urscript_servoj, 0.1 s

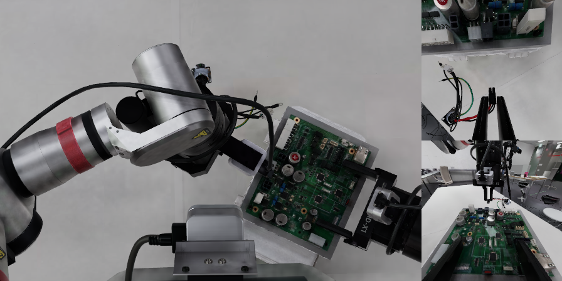R joints 17 -29 -6 -95 63 -66 -27, 184 -197 165, 45 85 -28, 89 -46 1, 87. L joints -56 24 -51 -96 -129 -89 -35, 273 -1 154, -11 -18 -98, -85 52 0, 12. Camera 124 2 1175, 15 -1 -99, -4 -100 0
servoj([0.2971, -0.5023, -0.0997, -1.6603, 1.1030, -1.1539, -0.4657]) # right
rq_move(0) # right
servoj([-0.9798, 0.4229, -0.8883, -1.6807, -2.2511, -1.5588, -0.6179]) # left
rq_move(220) # left

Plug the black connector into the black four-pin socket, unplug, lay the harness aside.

servoj([0.2994, -0.5026, -0.0962, -1.6509, 1.1216, -1.1380, -0.4687]) # right
servoj([-1.0322, 0.3756, -0.9598, -1.7132, -2.2622, -1.5583, -0.7809]) # left
rq_move(255) # left
